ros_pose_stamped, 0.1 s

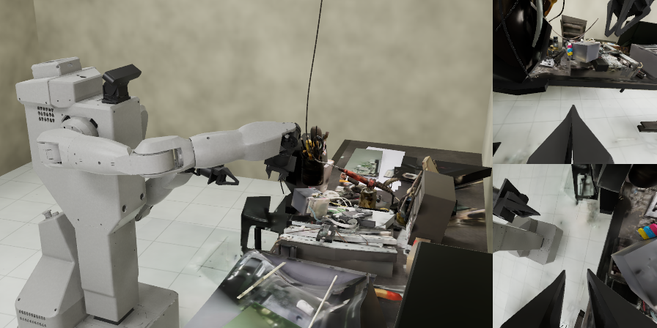R 671 75 200, -37 38 -85, 92 30 -26, 31. L 484 170 115, 97 -4 -25, -1 -99 12, 0. Base. Camera 1299 -1662 920, -37 87 -34, 92 39 0
right_pose: {position: {x: 0.6705, y: 0.0754, z: 0.2004}, orientation: {x: -0.589, y: -0.760, z: -0.037, w: 0.273}}
right_gripper: {position: 0.0307}
left_pose: {position: {x: 0.4840, y: 0.1696, z: 0.1148}, orientation: {x: 0.790, y: 0.032, z: 0.610, w: 0.048}}
left_gripper: {position: 0.0000}
base: {forward: 0.0000, left: 0.0000, turn_left: 0.000}

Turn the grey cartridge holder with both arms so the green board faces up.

right_pose: {position: {x: 0.6704, y: 0.0755, z: 0.2006}, orientation: {x: -0.589, y: -0.760, z: -0.037, w: 0.273}}
right_gripper: {position: 0.0322}
left_pose: {position: {x: 0.4839, y: 0.1693, z: 0.1146}, orientation: {x: 0.790, y: 0.032, z: 0.610, w: 0.048}}
base: {forward: 0.0094, left: -0.0005, turn_left: 0.000}
